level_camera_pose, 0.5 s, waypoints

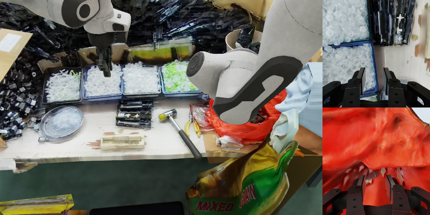R 298 654 586, 68 72 13, 19 -1 -98, 30. L -184 547 697, -2 100 2, -3 2 -100, 26. Camera 727, -1 72 69, 100 2 0
R574663396568572513519499402030 L454637424498600502497502400026

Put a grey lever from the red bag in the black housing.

R574664397568572513518500402030 L446624439500600499498499400026
